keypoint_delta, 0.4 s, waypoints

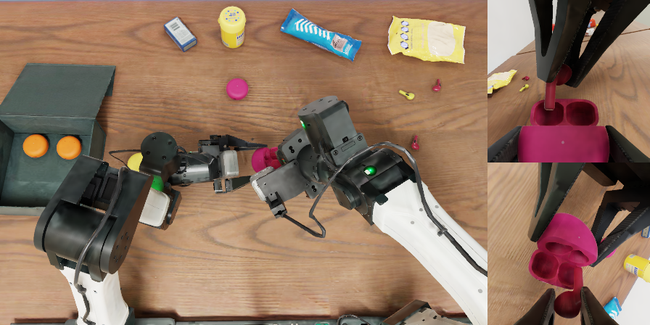R 73 734 266, -40 82 41, -50 -57 65, 17. L 36 769 269, 99 2 11, 10 22 -97, 49. Camera 906, 1 94 33, 100 -1 0

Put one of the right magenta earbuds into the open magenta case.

R500504498495497500502505492 L500500500499499507501502493
